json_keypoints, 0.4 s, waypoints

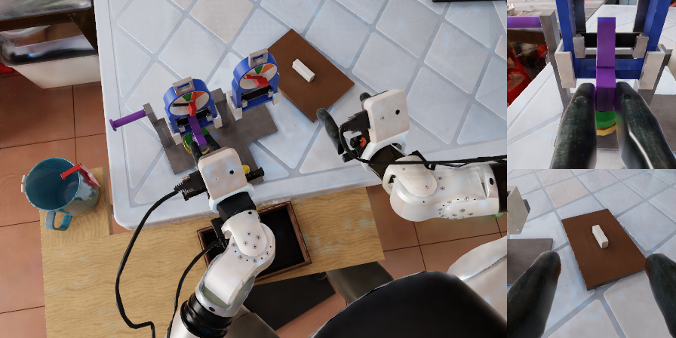R 264 -197 134, 91 -16 -39, -18 -98 -2, 59. L 331 10 132, 97 -13 -21, -14 -99 -5, 12. Camera 141 43 680, 21 -13 -97, -54 -84 0
{"right": {"points": [154.9, -177.9, 180.6, 270.9, -157.9, 134.6, 256.7, -235.6, 133.0]}, "left": {"points": [215.1, 24.8, 157.8, 329.2, -6.3, 131.8, 333.6, 25.4, 133.2]}}

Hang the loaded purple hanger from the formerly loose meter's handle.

{"right": {"points": [154.9, -177.9, 180.5, 271.0, -157.3, 134.5, 256.6, -236.2, 133.0]}, "left": {"points": [213.9, 23.5, 169.0, 328.8, -1.5, 143.4, 331.6, 18.3, 144.1]}}
